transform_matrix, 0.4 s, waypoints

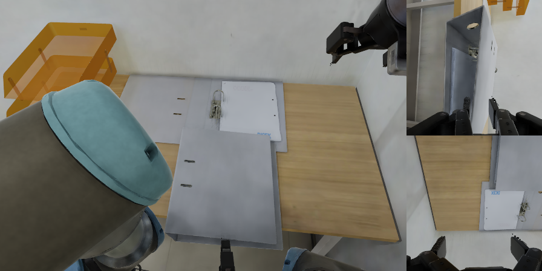R 383 -237 428, 48 -1 -88, 2 100 0, 87. L 125 -3 71, 96 8 -26, 26 2 97, 28. Camera -88 0 774, 62 9 -78, 9 -99 -5
right matrix: -0.875 0.023 0.483 0.383 0.023 1.000 -0.007 -0.237 -0.483 0.005 -0.876 0.428; gripper: 0.087
left matrix: -0.085 0.259 0.962 0.125 0.996 0.022 0.082 -0.003 0.000 0.966 -0.260 0.071; gripper: 0.028

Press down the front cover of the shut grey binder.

left matrix: -0.085 -0.003 0.996 0.128 0.996 -0.002 0.085 -0.003 0.002 1.000 0.003 0.003
